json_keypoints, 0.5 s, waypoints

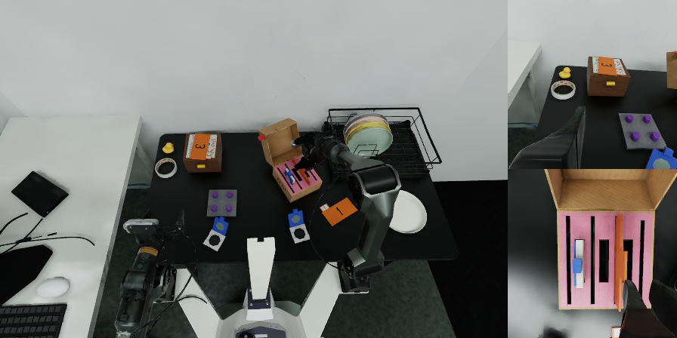R 396 -210 145, 28 10 -95, 41 -91 2, 15. L 175 276 254, 94 -12 -32, -10 -99 9, 100. Camera -167 10 1078, 51 -2 -86, -5 -100 -1
{"right": {"points": [362.5, -222.1, 260.0, 388.8, -193.7, 145.0, 403.1, -225.4, 145.8]}, "left": {"points": [62.5, 290.8, 292.0, 169.3, 216.6, 259.3, 181.3, 335.1, 248.3]}}

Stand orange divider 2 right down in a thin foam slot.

{"right": {"points": [371.4, -215.5, 245.3, 393.9, -186.8, 129.7, 408.8, -217.6, 130.0]}}
